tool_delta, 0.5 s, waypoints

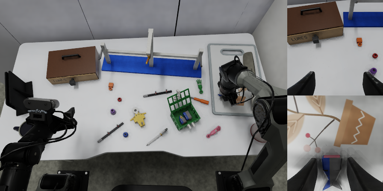R 323 813 351, 28 96 5, 17 0 -98, 37. L -295 622 221, 8 66 74, 99 0 -11, 61. Camera 844, -4 92 40, 100 4 0

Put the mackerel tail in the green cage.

R501500502501501499463 L500500500500499500499
